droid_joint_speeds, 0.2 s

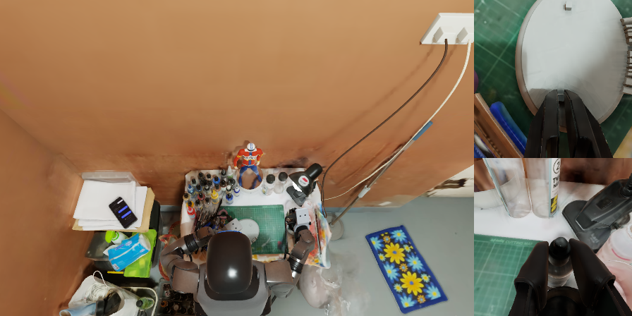R joints -3 -7 -38 -24 -9 38 51, 273 -269 91, 90 13 -41, 14 -99 0, 19. L joints -38 33 -51 -22 -60 66 23, 196 -11 28, 28 -46 -84, -85 -53 1, 6. Camera -85 1 1197, 49 -3 -87, -5 -100 1

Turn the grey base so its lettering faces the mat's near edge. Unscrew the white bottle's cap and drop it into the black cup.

[-0.01, -0.01, 0.01, -0.04, 0.00, 0.06, 0.00, 1.00, 0.02, 0.02, -0.02, -0.01, 0.04, -0.04, -0.03, 1.00]
